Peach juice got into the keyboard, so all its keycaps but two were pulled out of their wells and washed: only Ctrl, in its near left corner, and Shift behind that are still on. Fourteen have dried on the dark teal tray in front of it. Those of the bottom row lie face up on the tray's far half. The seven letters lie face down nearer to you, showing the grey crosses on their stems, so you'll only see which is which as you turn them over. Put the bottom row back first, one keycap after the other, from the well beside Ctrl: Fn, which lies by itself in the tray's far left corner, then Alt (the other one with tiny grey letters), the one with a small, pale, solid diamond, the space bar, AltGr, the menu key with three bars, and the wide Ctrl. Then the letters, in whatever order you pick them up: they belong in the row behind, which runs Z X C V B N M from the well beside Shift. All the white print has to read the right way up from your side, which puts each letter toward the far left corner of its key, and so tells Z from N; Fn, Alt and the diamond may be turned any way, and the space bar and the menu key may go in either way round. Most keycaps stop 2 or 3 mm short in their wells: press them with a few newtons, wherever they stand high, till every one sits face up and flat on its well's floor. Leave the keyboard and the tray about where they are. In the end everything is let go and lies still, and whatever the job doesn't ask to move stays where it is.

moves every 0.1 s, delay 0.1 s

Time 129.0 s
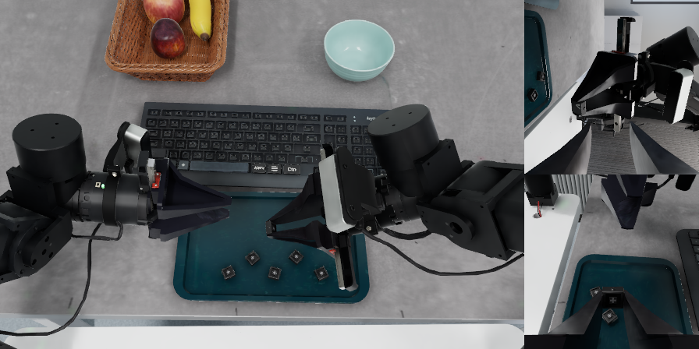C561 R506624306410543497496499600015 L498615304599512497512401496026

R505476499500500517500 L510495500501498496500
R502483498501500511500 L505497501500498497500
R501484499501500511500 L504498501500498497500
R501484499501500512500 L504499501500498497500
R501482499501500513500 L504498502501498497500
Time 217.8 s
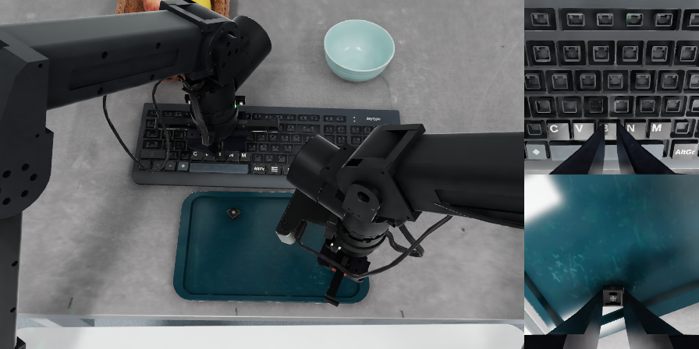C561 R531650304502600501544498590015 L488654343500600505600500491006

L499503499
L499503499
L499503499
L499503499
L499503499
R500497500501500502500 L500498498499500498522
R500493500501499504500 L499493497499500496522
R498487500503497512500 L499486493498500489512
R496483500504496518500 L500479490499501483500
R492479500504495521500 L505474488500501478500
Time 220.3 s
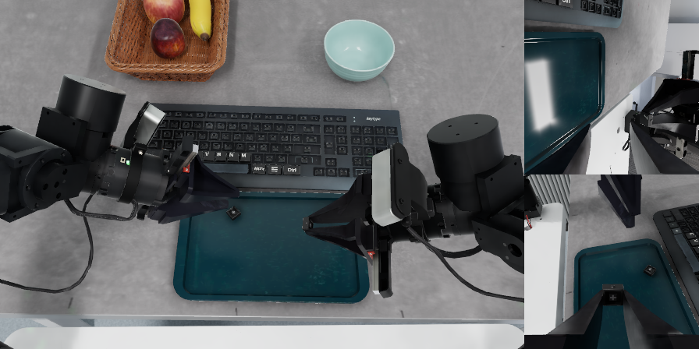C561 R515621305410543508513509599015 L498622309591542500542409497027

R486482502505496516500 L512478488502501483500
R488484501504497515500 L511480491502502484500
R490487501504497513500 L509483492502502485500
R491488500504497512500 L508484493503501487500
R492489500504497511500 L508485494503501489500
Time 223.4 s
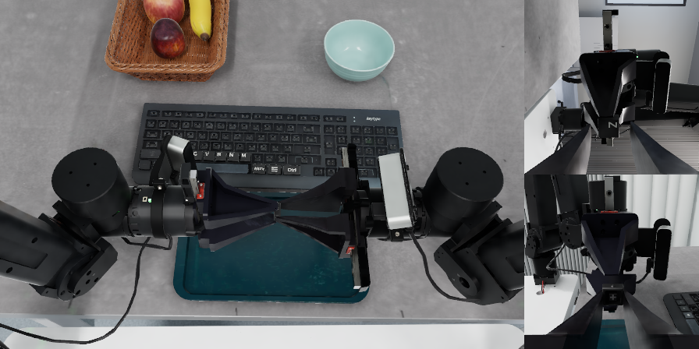C561 R507615306400502502502502600015 L510613302600500498500400496027

L500501502
hold
L500501501500499500494
L500501501500499500494
L500500501500499500488
L500500500500500500488
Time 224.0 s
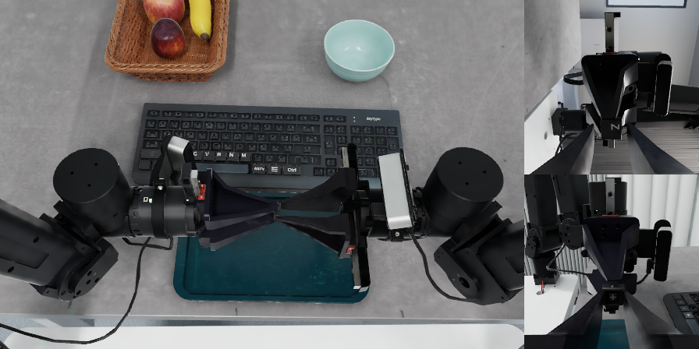C561 R507615306400502502502502600015 L510613303600500499500400496016

L500500499500500500490
L500500499500500500492
L500500500500500500495
L500500500500500500495
L500500500500500500504
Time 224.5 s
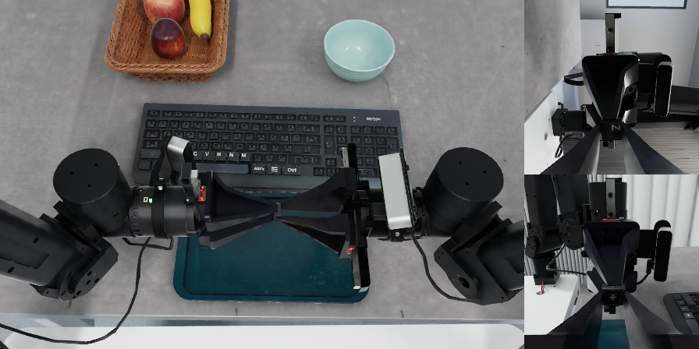C561 R507615306400502502502502600015 L510613303600500500500400496014

hold
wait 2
R500500500500500500514
R500500500500500500509
hold
hold
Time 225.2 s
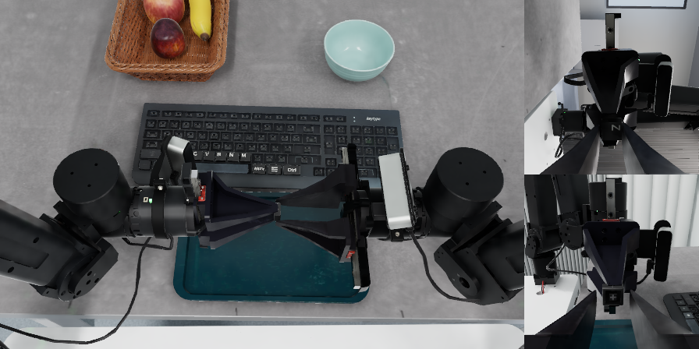C561 R507615306400502502502502600024 L510613303600500500500400496014

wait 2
R502500500 L496500501
R504500500 L492501502
R507502501498501496500 L486503506497497503500
R508504502496503492500 L483505509494494506500
R506509504494505486500 L482510514489490509500
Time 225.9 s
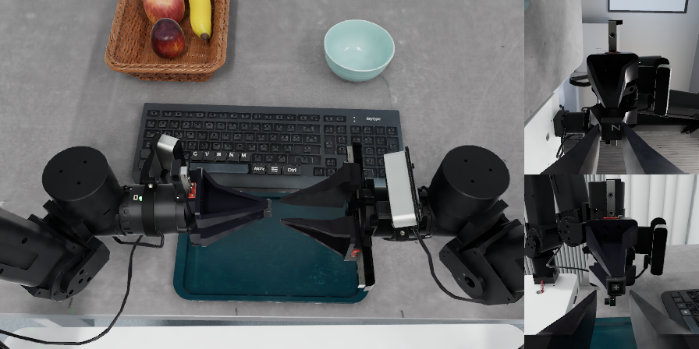C561 R509614306400506504504504600024 L506613305600503504503400498014

R503513507493506483500 L481515516486488511500
R501516508492507481500 L481517519485486512500
R500517508491507481500 L482517520485487512500
R499514508492508481500 L483516521485487512500
R498513508492508481500 L483516521486486512500
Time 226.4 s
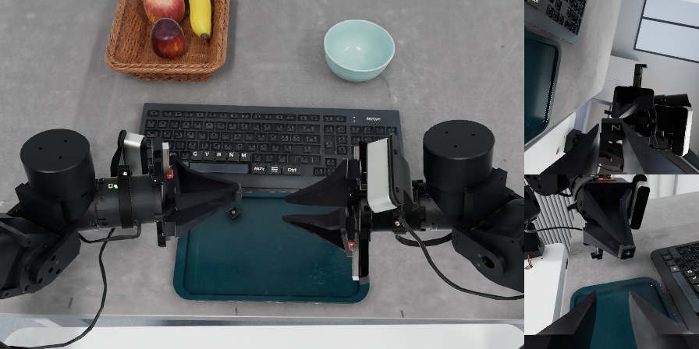C561 R510620310407534512517513598024 L497619315595522522518404521014

R497512508493508481500 L484516521486486512500
R497512508493507481500 L484516521486486512500
R497511508493507482500 L484515521486486512500
R496510508493507482500 L483515521486486512500
R496510508492508482500 L483516521485485512500
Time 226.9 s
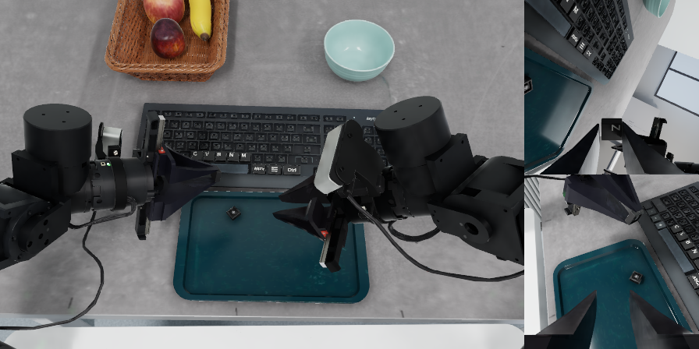C561 R507625313425564516534517593024 L489628326581547535528416547014

R496510509492508482500 L484517521485485511500
R496509508492508482500 L484517521485485511500
R495509508492508482500 L484516521485485511500
R495509508492509482500 L484516520485485511500
R496509507493509482500 L483517520485484512500
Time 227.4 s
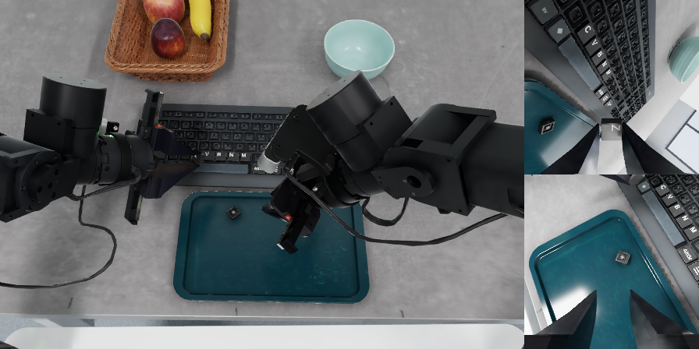C561 R505629317447583515548515586024 L483635336565566538529432567014

R496509507493508482500 L483517519485484512500
R496509507492508482500 L483518519486484512500
R498506504495505488500 L488513511490490507500
R499505503495505490500 L489512509491490506500
R497504504495505489500 L490512509491490507500
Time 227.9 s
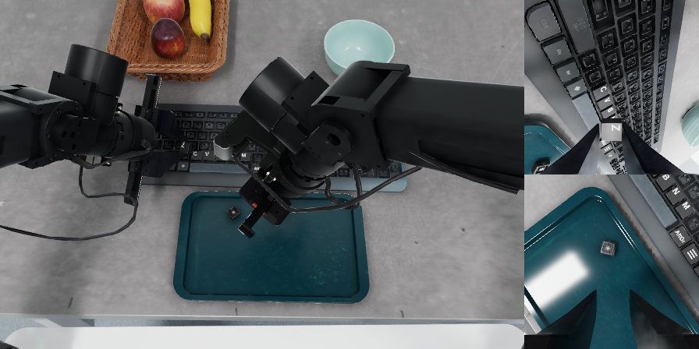C561 R503633319470595510559510580024 L477642344548580536524449583014

R497505505496505489500 L489512510491490507500
R499503502497503493500 L492508505493493505500
R500502502497503493500 L493508503493493505500
R498502503497503492500 L493509504493492505500
R498503502497504492500 L493509503493492506500
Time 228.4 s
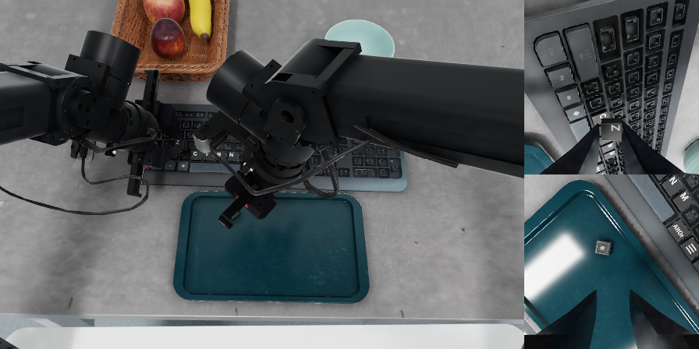C561 R501634320483598506564506576024 L473646348537587532519459589014

R499503502496504492500 L494508502493492506500
R500502502497503493500 L495506501494493505500
R500503502496504489500 L495508500491490507500
R499503501494506485500 L494509500488487510500
R501503500495505488500 L495507498490490508500
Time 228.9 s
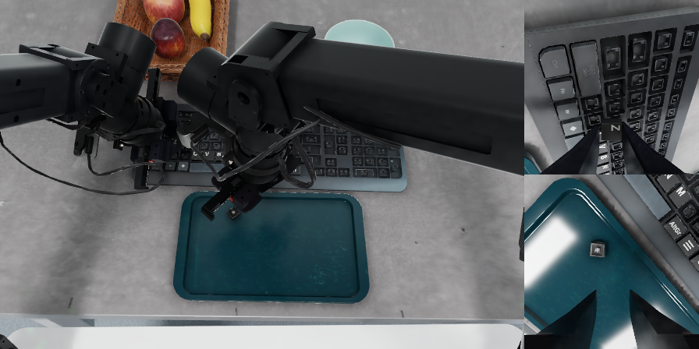C561 R499635322498600501570501572024 L472649349525593526511470595014

R504502498497503494500 L494505496494494504500
R504500499 L496503496497497502500
L496502498498498501500
L496502498498498501500
L497502498498498501500
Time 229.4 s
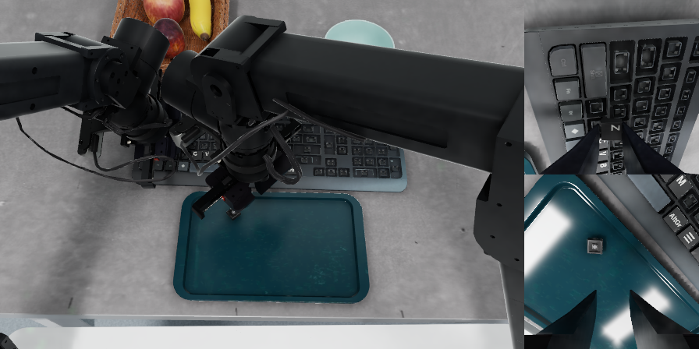C561 R500635321502600499571499570024 L471650349522595524509474596014

L498502498
L498501500
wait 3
L499503499
L498505498
L497505498
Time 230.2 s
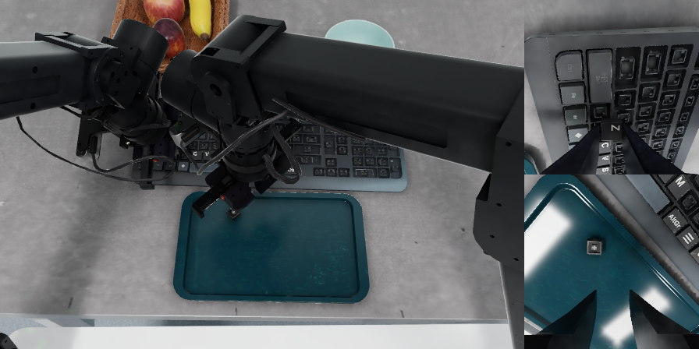C561 R500635321502600499571499570024 L470652348521595523507476597014

L498505498
L499504498
L499503497
L499502497
L497501497
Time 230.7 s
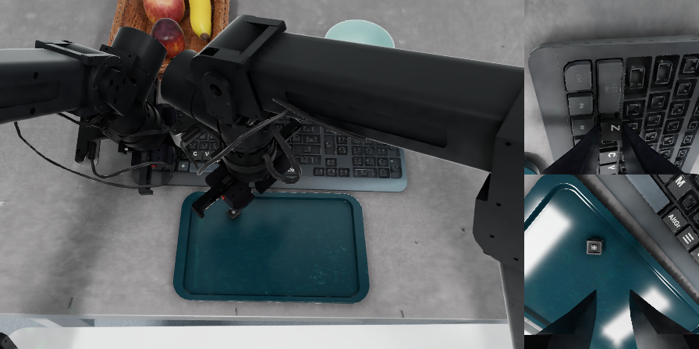C561 R500635321503600499571499570024 L469653347521595523507475597014

L496501498
L497501498
L499500498
hold
hold
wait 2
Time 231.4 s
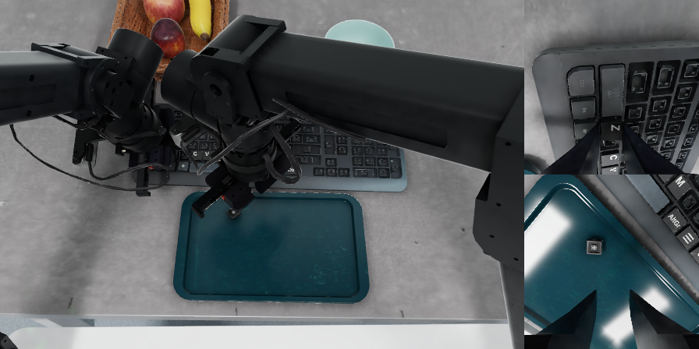C561 R500635321503600499571499570024 L469653347521595523507475597014

hold
hold
L499500499500499501514
L499500499500499501506
hold
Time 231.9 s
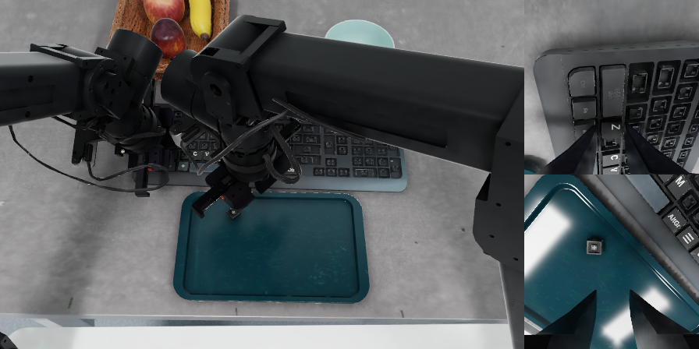C561 R500635321503600499571499570024 L468653347520595524507474596022

hold
hold
hold
hold
L501499500495500505500
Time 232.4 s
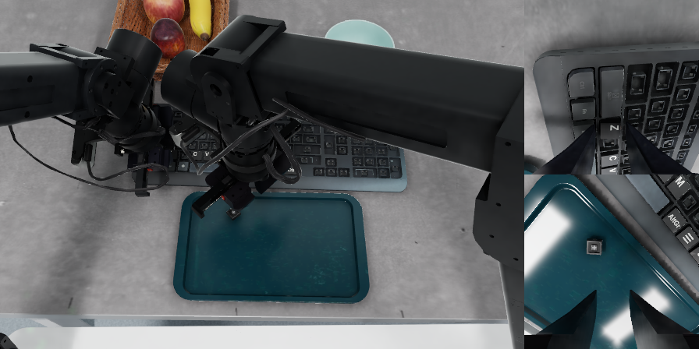C561 R500635321503600499571499570024 L468653347520595524507475597020

L502497501489500511500
L502495500486500515500
L500495498486499516500
L497497497491499510500
L496500496496499504500
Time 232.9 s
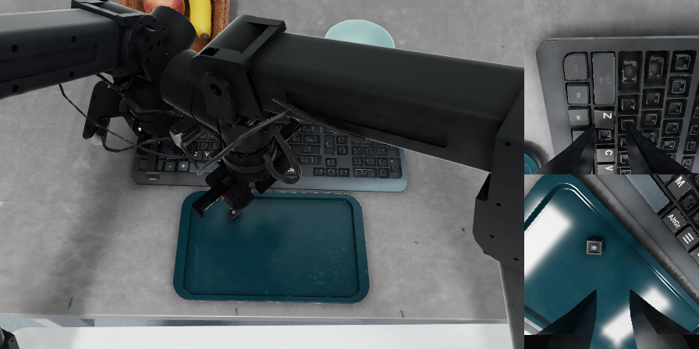C561 R500635321503600499571499570024 L469652346502600506510494599020

L498500499
L499500502
L499500502
L499500502
L499500502
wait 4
L501501500500500500494
L501503499500500500494
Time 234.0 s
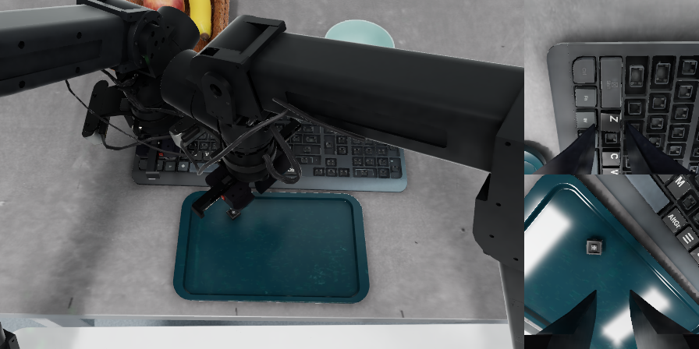C561 R500635321503600499571499570024 L468652346501600505509495599018

L501505499500500500490
L500507499499500500492
L500508499
L500507499
L500506498
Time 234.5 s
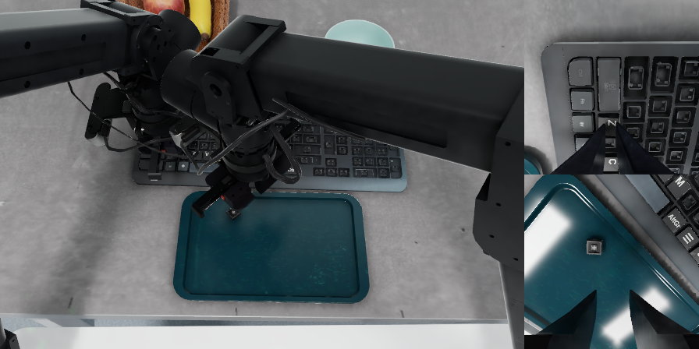C561 R500635321503600499571499570024 L469654347501600505509495599005

L500504498
L500503497
L499503497
L499503497
L500503497
L500503497
L499503497
R499499500500497500500 L500500497500502499518
R499497500500495500500 L500497497501504498518
R500495500500489500500 L500493495504510495510
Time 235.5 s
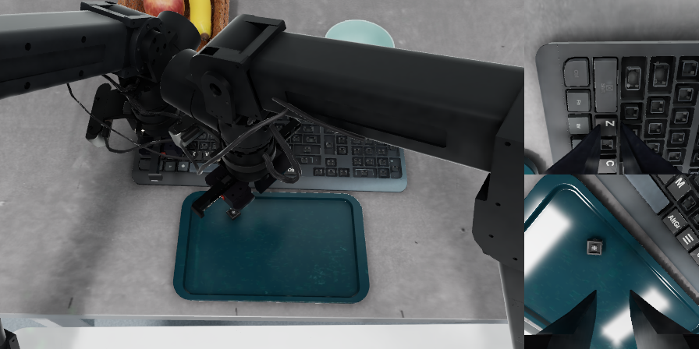C561 R499635321502600499570499571024 L469654347502600508511492599021

R500494500500484500500 L500488493507515492500
R499492500500480500500 L502482495509518489500
R498491500500479500500 L504480497511519488500
R497494499500479500500 L504480496511519488500
R495496498500479499500 L505481495511519489500
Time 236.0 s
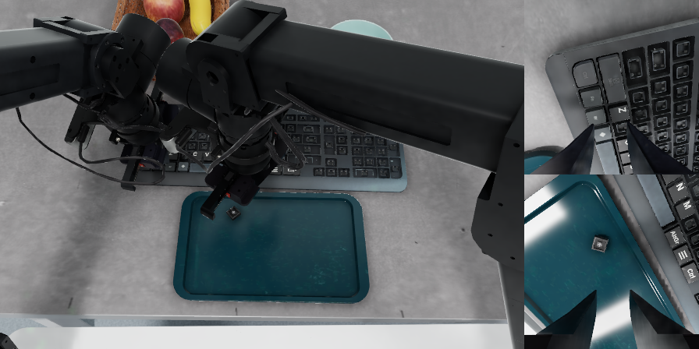C561 R498631322502600500548499588024 L469648343519597516532478592022

R493500498500478499500 L505481495512520489500
R493502499500478500500 L505481495512520488500
R494505499500479500500 L504480494512519488500
R494506499500479500500 L505480494512519488500
R493507499499478501500 L505480493512520488500
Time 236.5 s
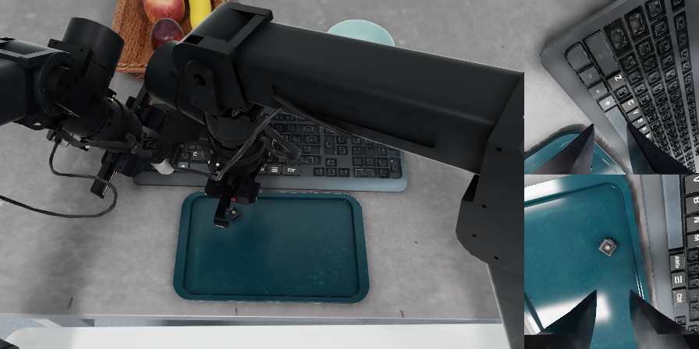C561 R495633322504600501515498599024 L470639338543588522551456574022

R493507500500478501500 L505481493513520488500
R493508499500478501500 L505481492513520488500
R493509498499479501500 L506480491513520488500
R495510498499479500500 L505480491513520488500
R496511498499478500500 L505480490513520488500
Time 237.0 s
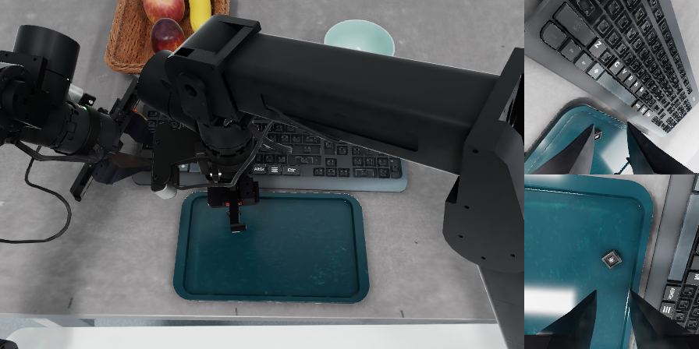C561 R492636323503600502483498599024 L471632332563575520559437550022

R496511497499478500500 L505480489513520488500
R497511497499478500500 L505480488513520488500
R498510497499480500500 L505482489513518488500
R498509498499483501500 L504483490511516489500
R498507497499485501500 L504485492510514491500
